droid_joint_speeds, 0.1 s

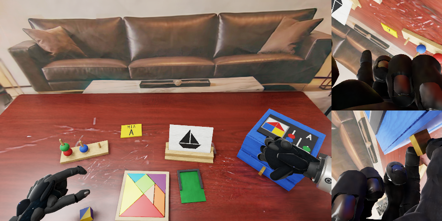R joints -85 -30 65 -85 -107 -9 -41, 483 -332 116, 46 -18 -87, -68 -70 -21, 10, tips -47 -146 166, -21 -159 155, -30 -151 102, -14 -149 95, -3 -130 70. L joints 122 -81 -103 -109 41 -17 -2, 388 217 130, 40 -87 -30, 90 43 -3, 49, tips -39 126 204, -19 178 195, -1 133 118, 2 131 100, 14 126 83. Camera 165 -9 616, 73 1 -68, 1 -100 0

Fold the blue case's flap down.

[-0.36, -0.03, -0.03, -0.30, -0.38, 0.58, 0.43, 0.97, 0.000, 0.000, 0.000, 0.000, 0.000, 0.000, 0.000, 0.000, 0.000, 0.000, 0.000, 0.000, 0.000, 0.000, 0.000, 0.00, 0.00, 0.00, 0.00, 0.00, 0.00, 0.00, 0.45, 0.000, 0.000, 0.000, 0.000, 0.000, 0.000, 0.000, 0.000, 0.000, 0.000, 0.000, 0.000, 0.000, 0.000, 0.000]
